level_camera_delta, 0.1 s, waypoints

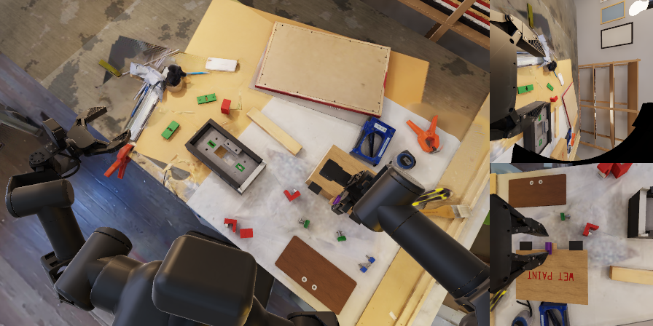R 322 857 130, 0 100 0, 61 0 79, 43. L -373 746 375, 64 26 73, 75 3 -66, 108. Camera 957, 1 96 29, 100 -1 0

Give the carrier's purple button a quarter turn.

R499506501501500500501
